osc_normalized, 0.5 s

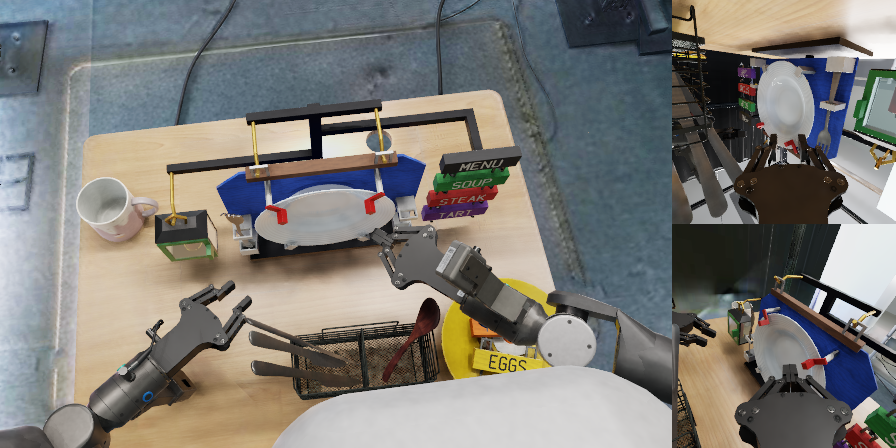R 335 -44 224, 68 71 -17, 73 -63 26, 0. L 301 158 140, 62 -76 -18, 77 64 -7, 27. Camera 96 43 912, 36 -5 -93, -13 -99 0

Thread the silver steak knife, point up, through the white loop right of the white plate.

[0.000, 0.000, 0.000, 0.000, 0.000, 0.000, 1.00, -0.364, 0.023, 0.067, -0.053, 0.009, -0.548, 0.22]
